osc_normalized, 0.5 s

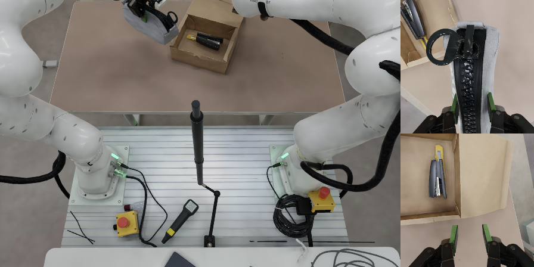R 511 -142 209, 34 9 -94, 91 -29 31, 38. L 444 183 229, 0 1 -100, -82 57 1, 46. Camera -297 -8 945, 37 1 -93, 0 -100 -1

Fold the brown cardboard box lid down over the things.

[0.190, -0.251, 0.005, 0.296, 0.047, 0.048, 0.50, -0.017, -0.348, -0.105, -0.001, 0.003, 0.141, 0.84]
